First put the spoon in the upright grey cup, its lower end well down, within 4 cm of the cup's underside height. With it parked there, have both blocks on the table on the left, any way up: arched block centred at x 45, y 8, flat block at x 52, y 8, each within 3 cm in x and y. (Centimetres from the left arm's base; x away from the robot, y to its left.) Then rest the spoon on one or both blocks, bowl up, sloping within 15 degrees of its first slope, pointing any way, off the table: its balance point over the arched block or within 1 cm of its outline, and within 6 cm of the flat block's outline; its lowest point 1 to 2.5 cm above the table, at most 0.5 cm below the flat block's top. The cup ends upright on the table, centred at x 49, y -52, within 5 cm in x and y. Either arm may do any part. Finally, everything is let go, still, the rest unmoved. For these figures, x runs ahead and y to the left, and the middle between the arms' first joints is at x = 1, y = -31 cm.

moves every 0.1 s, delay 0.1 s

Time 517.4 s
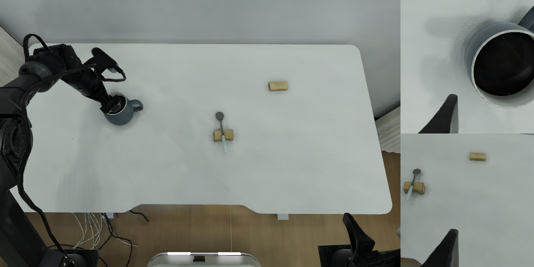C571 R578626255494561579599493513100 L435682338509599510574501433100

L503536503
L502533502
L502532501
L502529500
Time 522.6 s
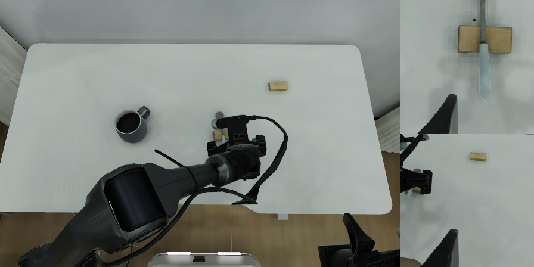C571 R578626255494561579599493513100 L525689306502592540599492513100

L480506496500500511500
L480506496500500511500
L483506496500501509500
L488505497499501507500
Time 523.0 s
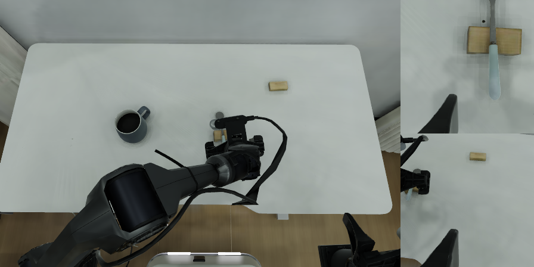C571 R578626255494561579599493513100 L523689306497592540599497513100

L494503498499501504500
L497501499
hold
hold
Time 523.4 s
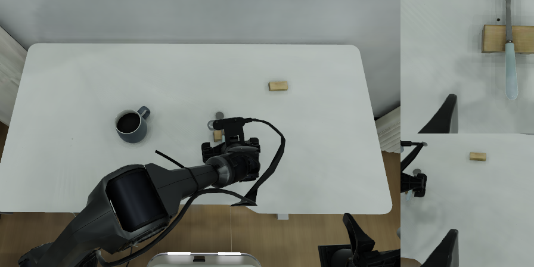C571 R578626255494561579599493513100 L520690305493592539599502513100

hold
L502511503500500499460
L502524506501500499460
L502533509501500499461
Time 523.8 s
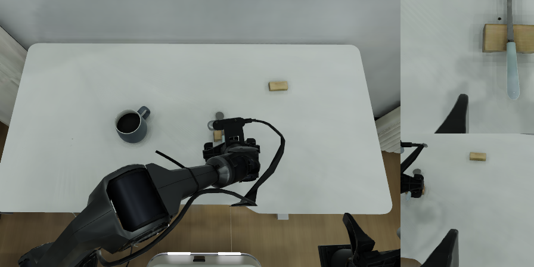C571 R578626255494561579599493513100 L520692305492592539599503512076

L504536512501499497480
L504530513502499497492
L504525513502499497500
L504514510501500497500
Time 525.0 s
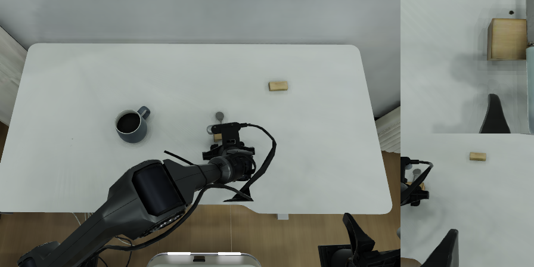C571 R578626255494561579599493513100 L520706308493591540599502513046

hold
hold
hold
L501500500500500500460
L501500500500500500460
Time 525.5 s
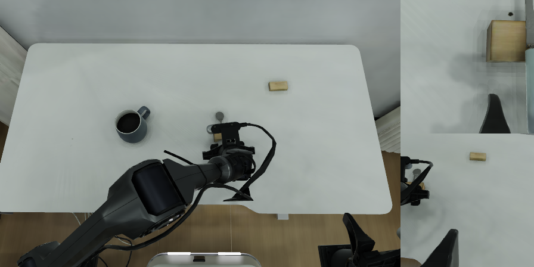C571 R578626255494561579599493513100 L520706309494591540599501513039

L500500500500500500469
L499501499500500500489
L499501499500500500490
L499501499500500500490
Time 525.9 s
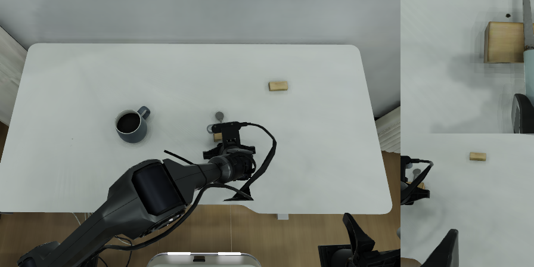C571 R578626255494561579599493513100 L520706309494591540599501513011

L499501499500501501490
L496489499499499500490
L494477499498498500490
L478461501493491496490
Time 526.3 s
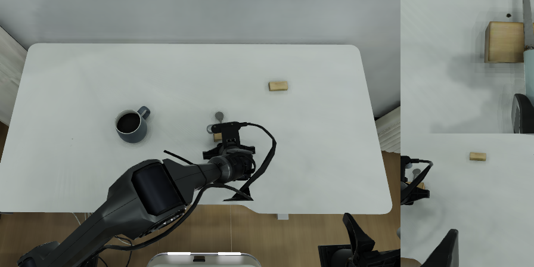C571 R578626255494561579599493513100 L520705309494591540599501513011

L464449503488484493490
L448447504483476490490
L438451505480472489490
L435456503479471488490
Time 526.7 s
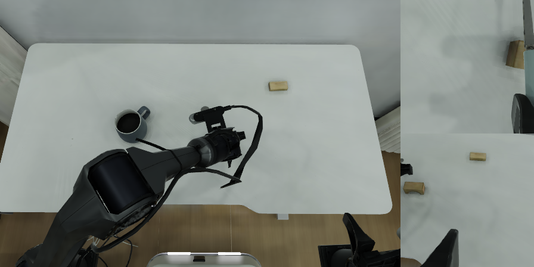C571 R578626255494561579599493513100 L509690311496596528595495531011

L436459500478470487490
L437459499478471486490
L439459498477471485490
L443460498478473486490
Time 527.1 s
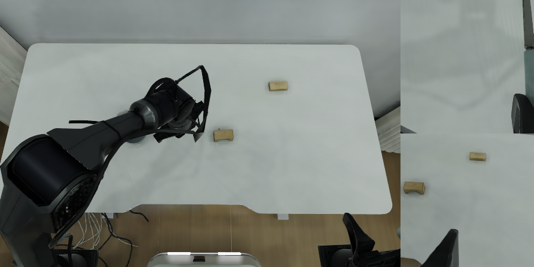C571 R578626255494561579599493513100 L486677314504600505576493564011

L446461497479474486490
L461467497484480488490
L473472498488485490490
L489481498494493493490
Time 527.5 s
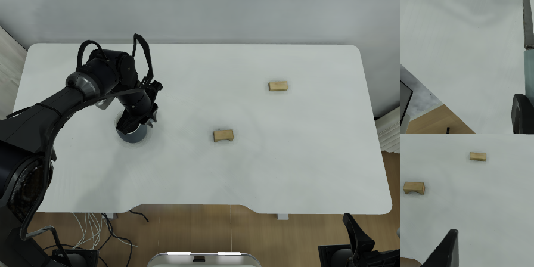C571 R578626255494561579599493513100 L467667314518598488553501585011

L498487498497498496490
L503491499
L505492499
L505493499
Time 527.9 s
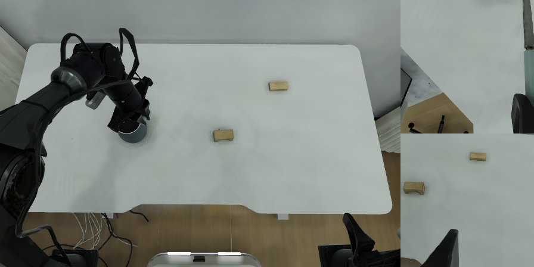C571 R578626255494561579599493513100 L464665314521597485550503587011

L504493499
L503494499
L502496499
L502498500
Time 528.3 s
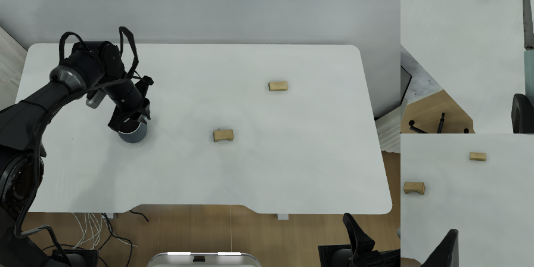C571 R578626255494561579599493513100 L465664313522596484550503587011

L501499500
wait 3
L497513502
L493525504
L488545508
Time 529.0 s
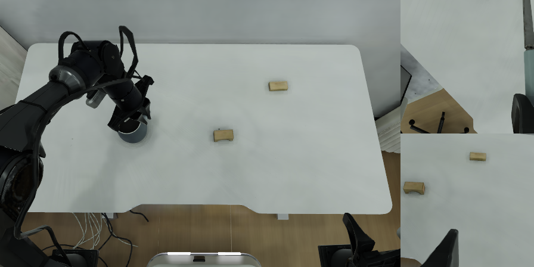C571 R578626255494561579599493513100 L465663313523596484550502586011

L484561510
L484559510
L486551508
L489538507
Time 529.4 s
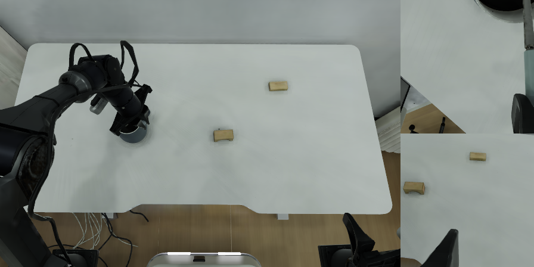C571 R578626255494561579599493513100 L461680316523596484551502586011

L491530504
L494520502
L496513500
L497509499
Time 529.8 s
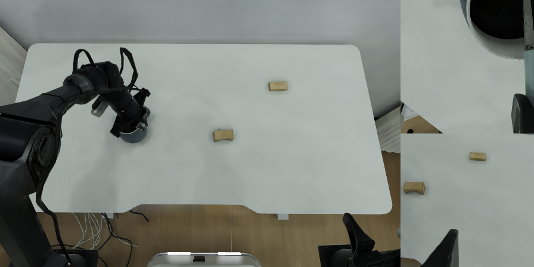C571 R578626255494561579599493513100 L459687317523596485551502586011

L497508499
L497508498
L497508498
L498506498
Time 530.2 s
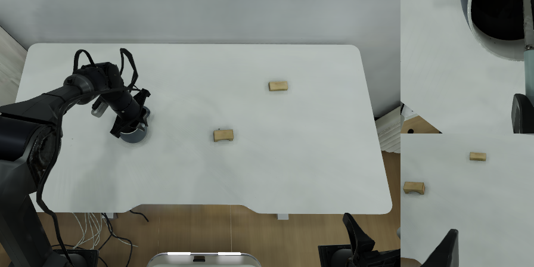C571 R578626255494561579599493513100 L459687317523596484551502586011

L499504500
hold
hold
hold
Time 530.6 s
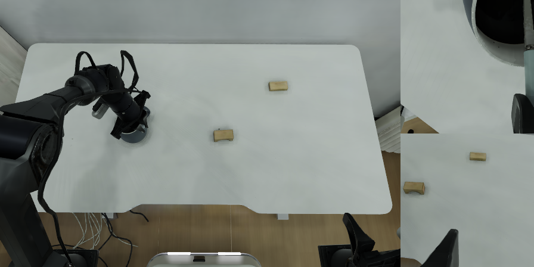C571 R578626255494561579599493513100 L459689317523596484551502586011

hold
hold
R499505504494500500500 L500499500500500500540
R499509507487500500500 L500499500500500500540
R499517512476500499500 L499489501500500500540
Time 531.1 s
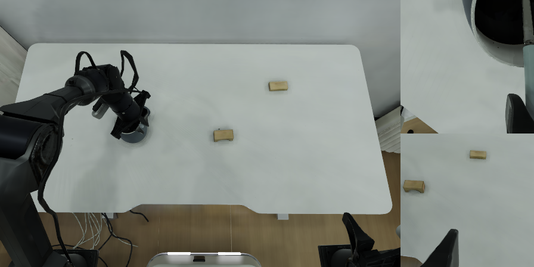C571 R578627256494563577599493513100 L459689317523596484551502586029

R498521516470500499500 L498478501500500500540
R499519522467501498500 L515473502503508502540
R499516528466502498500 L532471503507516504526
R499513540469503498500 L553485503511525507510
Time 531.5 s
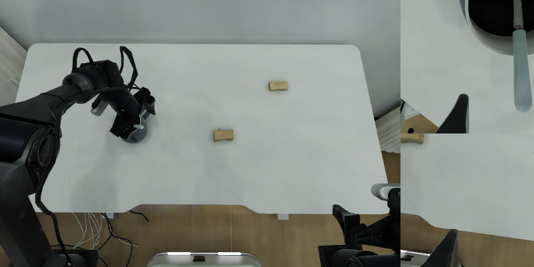C571 R577635259495585553599496515100 L460685318523596484551502586085

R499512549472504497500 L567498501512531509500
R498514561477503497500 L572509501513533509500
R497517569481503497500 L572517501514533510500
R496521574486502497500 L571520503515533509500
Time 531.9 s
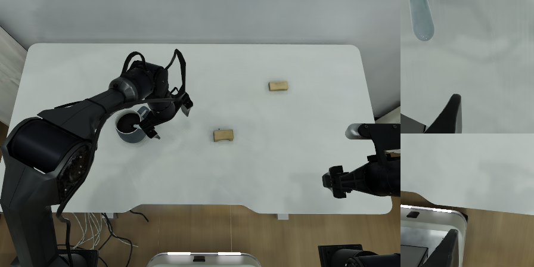C571 R576641276498599515599500513100 L483684318510599491579497561095

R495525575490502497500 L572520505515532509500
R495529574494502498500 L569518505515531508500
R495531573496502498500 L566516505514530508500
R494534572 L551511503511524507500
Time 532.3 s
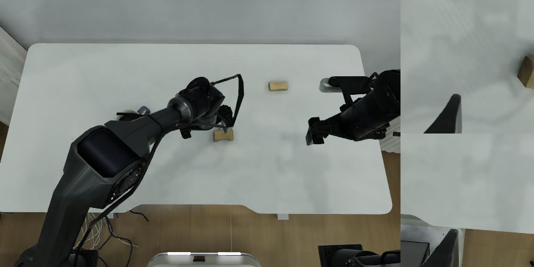C571 R574651300501600500599499511100 L508692319502600505596497529095

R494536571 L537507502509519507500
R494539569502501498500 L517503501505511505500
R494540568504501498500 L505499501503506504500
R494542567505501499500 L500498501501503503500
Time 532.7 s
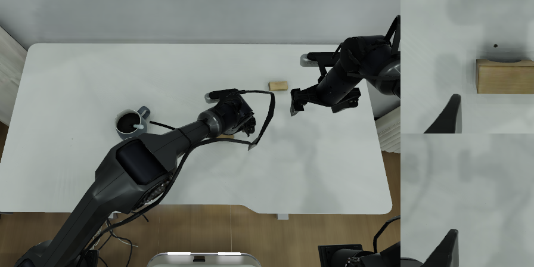C571 R572663320502600498599499511100 L520695320499599513599499511095

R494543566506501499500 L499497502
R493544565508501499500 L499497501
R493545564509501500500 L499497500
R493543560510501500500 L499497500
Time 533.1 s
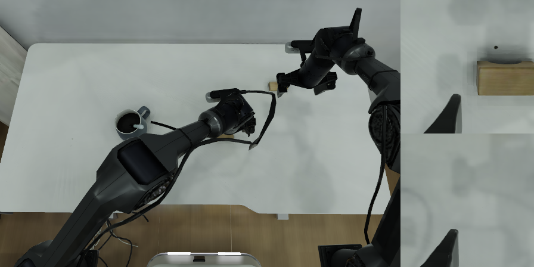C571 R569681343502600503600497510100 L520696320498599513600501509095

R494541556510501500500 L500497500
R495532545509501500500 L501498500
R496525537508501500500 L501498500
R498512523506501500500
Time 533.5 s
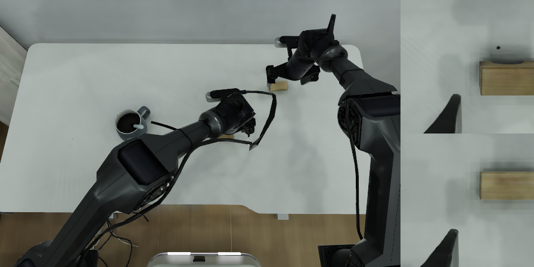C571 R567696359502599512600497509100 L520695320497599514600502508095

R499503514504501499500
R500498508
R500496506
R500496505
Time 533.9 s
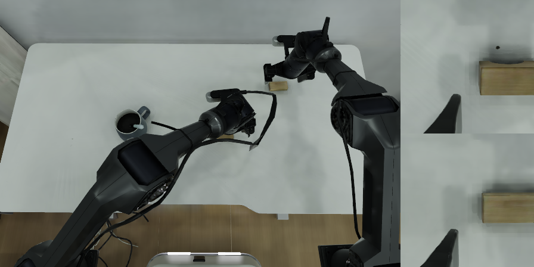C571 R567699362502599515600497508100 L520695320497599514600502508095

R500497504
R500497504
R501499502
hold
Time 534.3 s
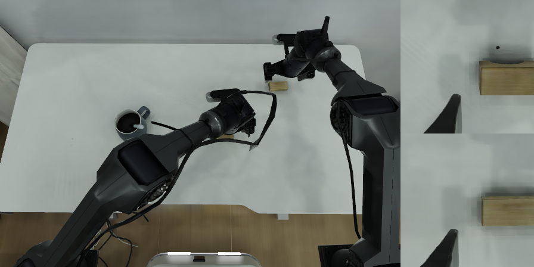C571 R567698363502599516600496508100 L520695320497599514600502508095

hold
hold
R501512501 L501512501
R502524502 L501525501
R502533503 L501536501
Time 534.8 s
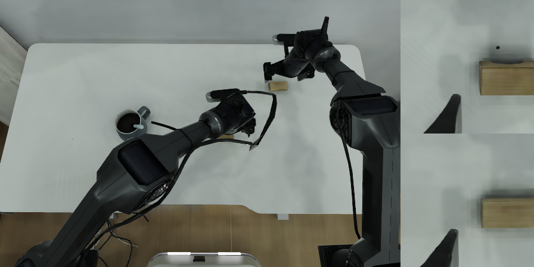C571 R567700364503599516600496508100 L520696320497599514600502508095

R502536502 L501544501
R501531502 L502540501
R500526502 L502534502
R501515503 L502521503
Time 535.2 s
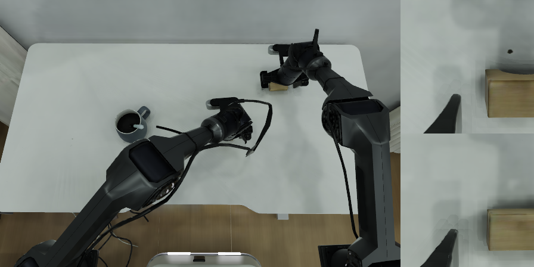C571 R567711363503599515600496508100 L519708319495599513600504507095

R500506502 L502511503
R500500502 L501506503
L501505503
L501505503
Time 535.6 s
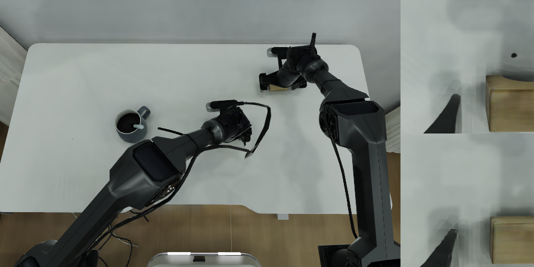C571 R567714364503599516600496508100 L520710319496599513600504507095

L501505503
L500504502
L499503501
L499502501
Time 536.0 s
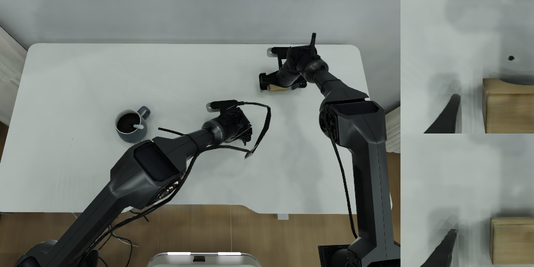C571 R567714364503599516600496508100 L520711320497599514600502507095

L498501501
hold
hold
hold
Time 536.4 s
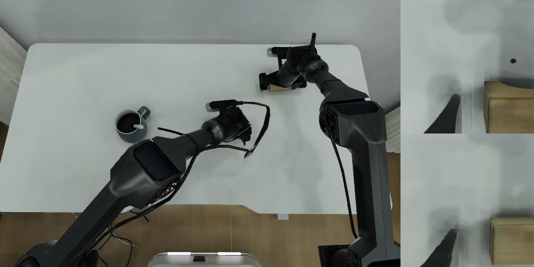C571 R567714364503599516600496508100 L520712320497599514600502508095

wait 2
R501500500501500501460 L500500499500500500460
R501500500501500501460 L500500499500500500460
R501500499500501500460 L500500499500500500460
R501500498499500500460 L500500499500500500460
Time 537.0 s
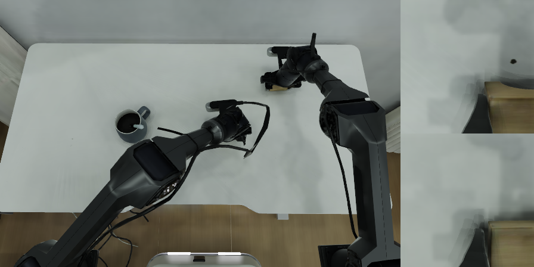C571 R567714365502598517600496508063 L520712320497599514600502508061

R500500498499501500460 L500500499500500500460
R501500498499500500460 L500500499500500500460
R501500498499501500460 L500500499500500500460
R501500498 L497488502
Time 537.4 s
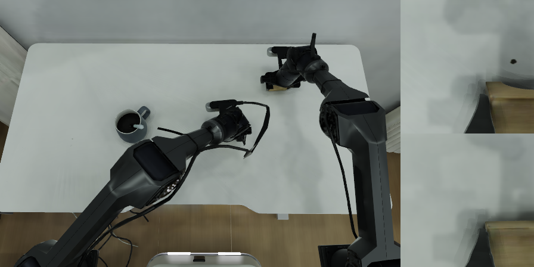C571 R567714365502598518600496508060 L520712320497599514600502508060

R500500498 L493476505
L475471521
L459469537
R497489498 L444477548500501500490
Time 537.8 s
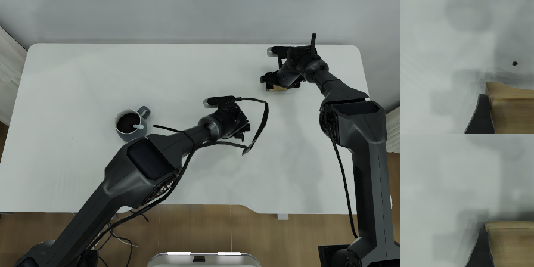C571 R567714364502598517600496508060 L517706323497599515600502507059

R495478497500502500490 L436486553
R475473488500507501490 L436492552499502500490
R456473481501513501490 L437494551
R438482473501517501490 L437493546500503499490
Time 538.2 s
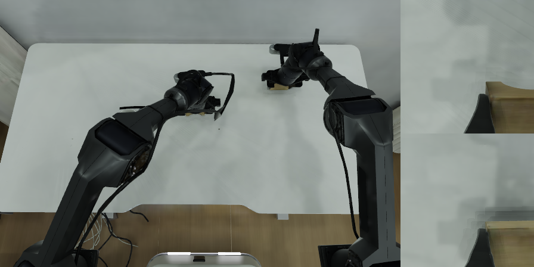C571 R565708361503599515600497501060 L494703341496599515600503508059

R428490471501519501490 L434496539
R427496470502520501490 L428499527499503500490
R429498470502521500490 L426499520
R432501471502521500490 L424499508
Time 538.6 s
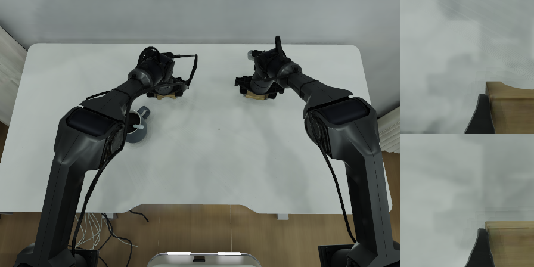C571 R543704351507599513598496480060 L471703353496599514600503506059

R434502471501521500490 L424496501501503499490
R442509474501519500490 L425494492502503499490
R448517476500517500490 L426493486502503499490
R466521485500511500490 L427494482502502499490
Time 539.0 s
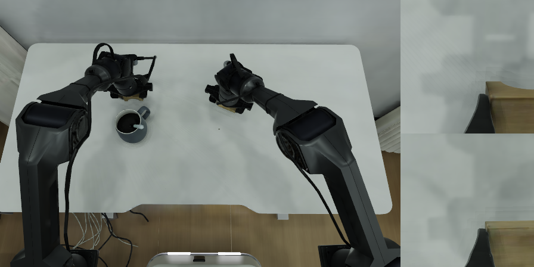C571 R521705341510599513591496458060 L444704350496599511600504503059

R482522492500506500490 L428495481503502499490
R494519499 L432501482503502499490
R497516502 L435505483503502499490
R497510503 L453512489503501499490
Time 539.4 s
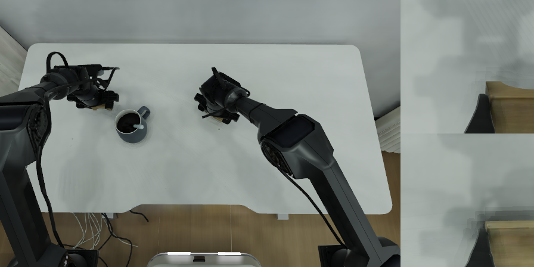C571 R516712337512599510587495451060 L420704342497599511600503501059

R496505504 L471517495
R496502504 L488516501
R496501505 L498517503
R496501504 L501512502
